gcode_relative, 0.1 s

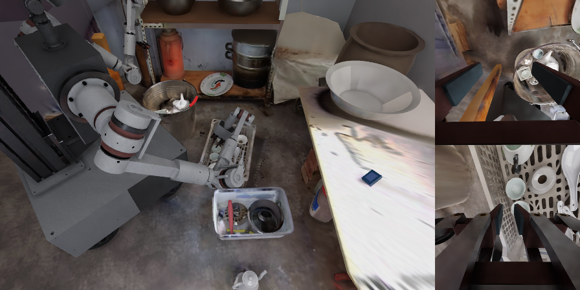R 471 -175 143, -11 34 -93, 33 -87 -36, 20. L 406 403 444, -3 2 -100, 66 -75 -4, 78. Camera -87 -827 1166, 42 48 -77, 75 -66 0

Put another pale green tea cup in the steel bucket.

T1 G91 G1 X-3.0 Y-13.0 Z-9.8 A-0.6 B0.0 C0.2 S20.8
